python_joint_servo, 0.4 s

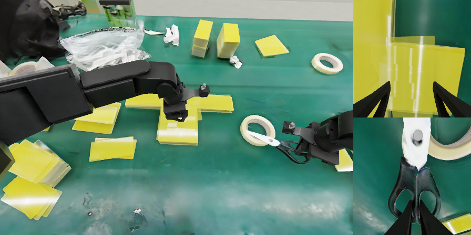R joints -64 76 104 -111 -53 18 54, 376 -358 65, 2 1 -100, 91 -40 2, 11. L joints 54 -23 -78 88 54 -23 -69, 507 8 62, 3 -28 -96, -100 -7 -1, 64. Torso joints 80. Base. Camera 220 25 525, 49 -1 -87, 3 -100 2
right.servo_j([-1.122, 1.320, 1.812, -1.943, -0.931, 0.320, 0.940])
right.gripper.move(0.011)
left.servo_j([0.935, -0.405, -1.360, 1.545, 0.951, -0.403, -1.204])
left.gripper.move(0.064)
torso.move(0.080)
base.move(0.000, 0.000, 0.000)

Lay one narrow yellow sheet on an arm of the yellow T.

right.servo_j([-1.046, 1.353, 1.808, -2.047, -0.900, 0.218, 0.958])
right.gripper.move(0.000)
left.servo_j([0.979, -0.281, -1.374, 1.396, 0.960, -0.444, -1.195])
left.gripper.move(0.052)
